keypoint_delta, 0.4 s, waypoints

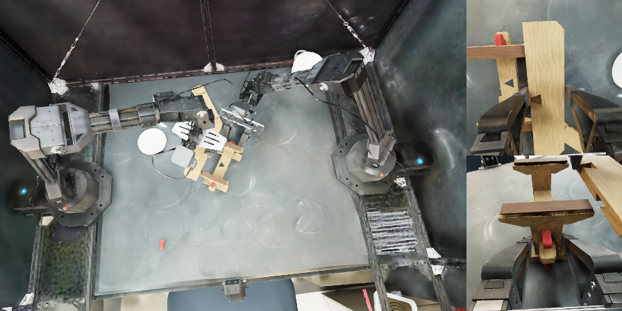R -22 872 317, -40 32 -86, -91 -1 42, 34. L -110 807 278, -10 97 -20, -92 -2 39, 45. Camera 923, -1 95 31, 100 2 0

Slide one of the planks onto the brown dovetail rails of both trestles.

R500500500469500514530500486 L502505496539501482456500517
